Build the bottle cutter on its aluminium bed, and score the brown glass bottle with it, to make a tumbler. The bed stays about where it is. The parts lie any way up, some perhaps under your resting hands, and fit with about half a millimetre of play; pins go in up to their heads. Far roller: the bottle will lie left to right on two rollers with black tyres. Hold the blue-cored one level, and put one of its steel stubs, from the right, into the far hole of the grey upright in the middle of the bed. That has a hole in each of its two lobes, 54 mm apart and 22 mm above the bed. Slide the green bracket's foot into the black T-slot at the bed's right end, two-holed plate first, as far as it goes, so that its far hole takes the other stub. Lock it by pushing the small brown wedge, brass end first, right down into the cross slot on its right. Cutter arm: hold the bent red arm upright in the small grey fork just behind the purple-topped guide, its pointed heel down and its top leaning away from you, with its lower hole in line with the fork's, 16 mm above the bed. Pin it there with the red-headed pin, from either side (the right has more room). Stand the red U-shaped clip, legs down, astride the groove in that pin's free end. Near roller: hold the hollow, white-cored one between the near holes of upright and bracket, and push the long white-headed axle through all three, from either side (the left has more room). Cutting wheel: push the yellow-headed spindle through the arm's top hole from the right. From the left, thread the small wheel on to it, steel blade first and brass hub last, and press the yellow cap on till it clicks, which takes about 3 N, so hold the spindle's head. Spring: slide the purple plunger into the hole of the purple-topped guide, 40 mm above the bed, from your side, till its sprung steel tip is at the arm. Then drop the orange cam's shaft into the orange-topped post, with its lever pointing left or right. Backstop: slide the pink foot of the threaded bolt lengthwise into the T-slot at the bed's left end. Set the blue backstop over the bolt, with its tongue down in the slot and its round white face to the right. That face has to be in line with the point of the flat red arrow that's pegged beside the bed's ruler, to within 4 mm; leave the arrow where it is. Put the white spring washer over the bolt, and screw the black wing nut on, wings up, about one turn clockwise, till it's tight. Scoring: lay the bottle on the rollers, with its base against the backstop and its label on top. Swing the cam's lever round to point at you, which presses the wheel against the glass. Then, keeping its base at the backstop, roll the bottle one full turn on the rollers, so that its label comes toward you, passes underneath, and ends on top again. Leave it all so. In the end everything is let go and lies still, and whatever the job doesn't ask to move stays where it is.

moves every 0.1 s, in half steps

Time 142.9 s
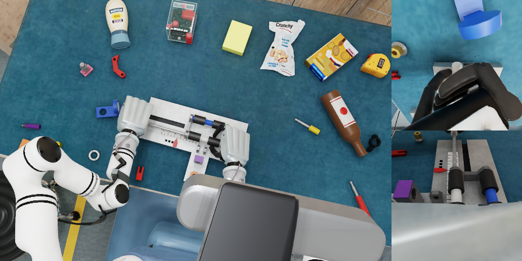C579 R518769293427564523530500595025e574702231 L462771309517598496525499597015e425681270

hold
L506500499
L512500497
L514500497
L516500497
L517500494
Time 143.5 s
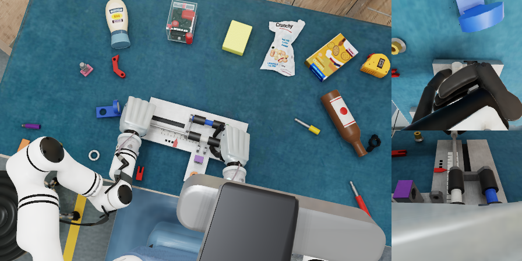C579 R518769293427564523530500595025e574702231 L464770308517598497525499597015e426682270

L517500494
L517500494
L518502496
L518502496
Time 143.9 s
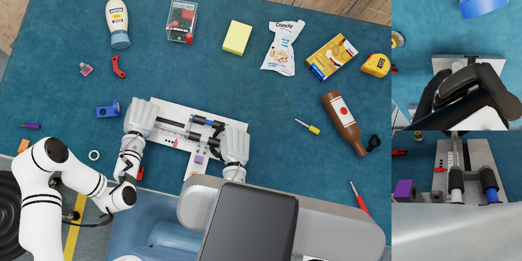C579 R518770293427564523530500595025e574702231 L467770307518598497525499597015e428683270

L515500495
L515500495
L515500495
L512500497
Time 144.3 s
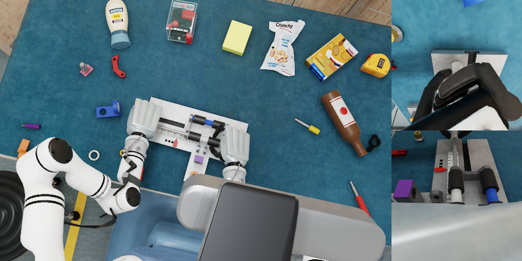C579 R518770293427564523530500595025e574702231 L469770307517598497525499597015e430684270

L506500499
L506500499
L506500499
L506500499
L504500499
L504500499
L504500499
L504500499
L504500499
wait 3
R500500500500500500520
R500500500500500500520
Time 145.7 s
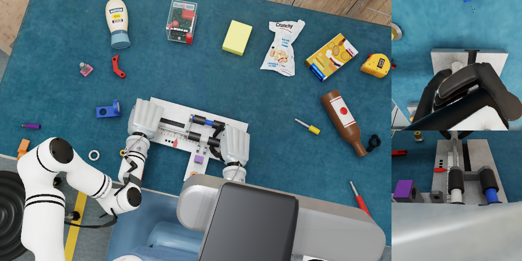C579 R518769293427564523530500595029e574702231 L470770307517598496525499597015e430684270

R500500500500500500516
R500504498500500498505
hold
hold
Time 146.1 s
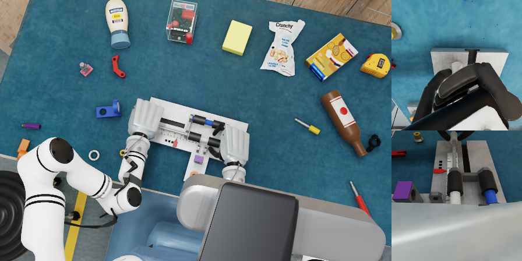C579 R517769293427564524530499595034e573702231 L470770307517598496525499597015e430684270

hold
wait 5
L504500499
L510500498
L514502497
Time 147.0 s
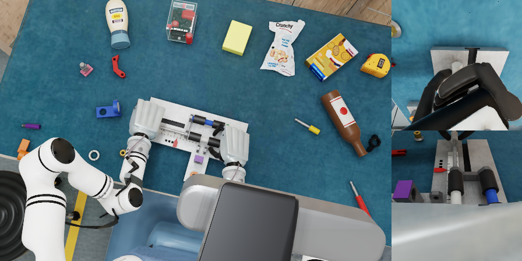C579 R517770293427564523530499595034e573702231 L471770306517598497525499597015e431684270

L514500497
L513500495
L513500495
L514502497
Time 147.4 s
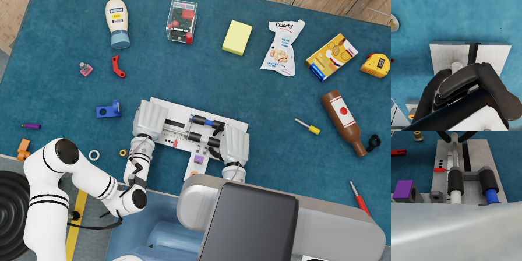C579 R517770293427564523530499595034e573702231 L473770306517598497525499597015e433685270

L516502497
L512500497
L511500496
L511500496
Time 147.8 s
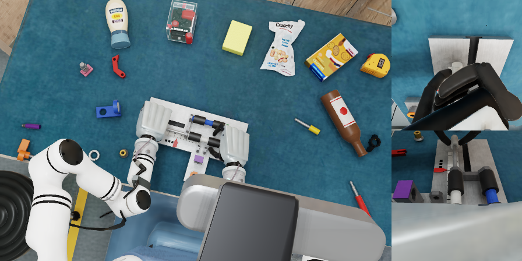C579 R517770293427564523530499595034e573702231 L476770305517598497525499597015e435686270

L514502497
L514502497
L513500495
L511500496
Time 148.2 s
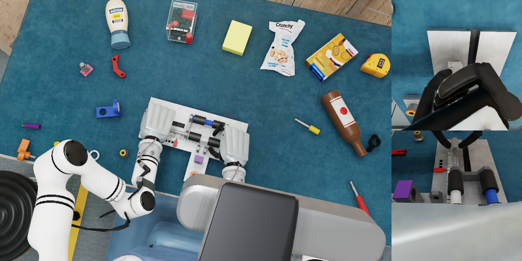C579 R517770293427564523530499595034e573702231 L478770304517598497525499597015e437687270

L512502497
L514502497
L512500497
L511500496
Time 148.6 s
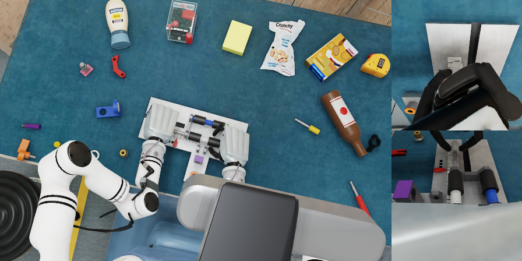C579 R517770293427564523530499595034e573702231 L481770304517598496525499597015e439687270

L511500496
L512502497
L514502497
L513500495
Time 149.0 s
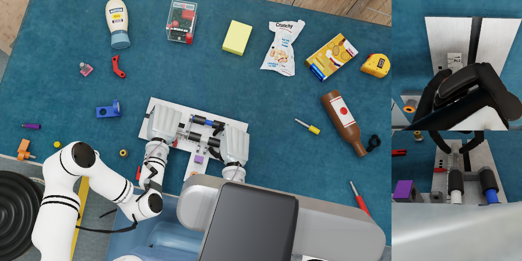C579 R517770293427564523530499595034e573702231 L483770303517598497525499597015e441688269

L500500500
L500500500
hold
hold
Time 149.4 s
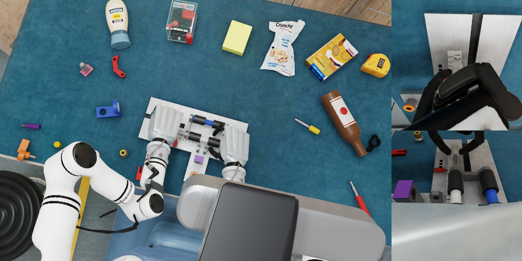C579 R517770293427564523530499595034e573702231 L483770303517598496525499597015e441688269

hold
hold
L500502500
L500504500
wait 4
L504502499
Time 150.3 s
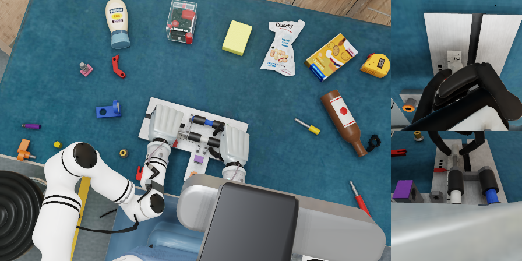C579 R517770293427564523530499595034e573702231 L483771303517598497525499597015e442688269

L510502498
L511502496
L513502495
L513500495
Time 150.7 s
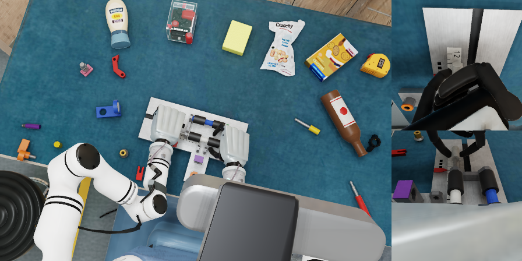C579 R517770293427564523530499595034e573702231 L485771302517598497525499597015e443689269

L513500495
L513500495
L511502496
L509500496
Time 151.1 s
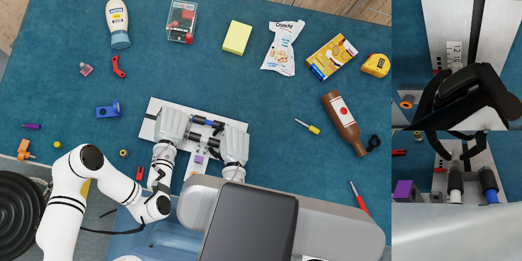C579 R517770293427564523530499595034e573702231 L487771302517598497525499597015e445689268

L511500496
L515502495
L511502496
L513502495
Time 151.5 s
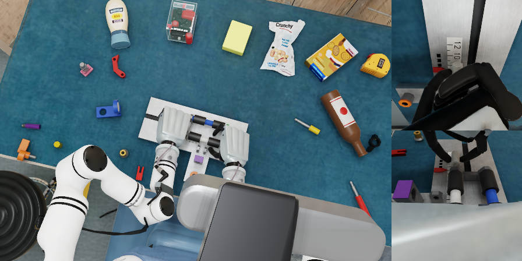C579 R517770293427564523530499595035e573702231 L489771301517599497524499597015e447690268

L500500500500500500490
L500500500
hold
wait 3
L502502500500502498490
